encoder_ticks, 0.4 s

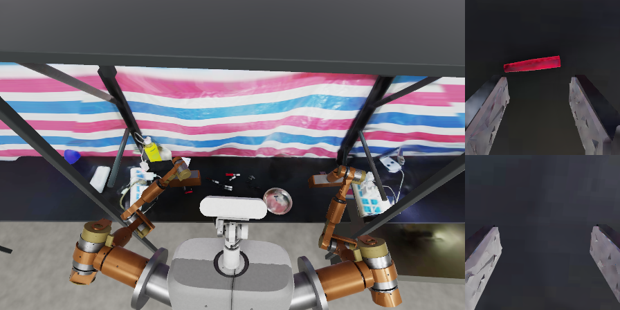R joints 150 -83 -61 -107 -1 124 -19, 481 -424 118, 26 0 -97, 12 -99 3, 44. L joints 23 81 -60 -94 -31 117 -62, 456 265 58, 3 -1 -100, 13 -99 1, 30. Camera -132 -15 1280, 55 4 -83, 6 -100 0
3759,1107,1354,832,2036,3458,1827,44,2306,2973,1363,975,1692,3377,1344,30

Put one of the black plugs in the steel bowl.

3759,1107,1354,832,2036,3458,1827,44,2288,2985,1378,1006,1687,3351,1408,29
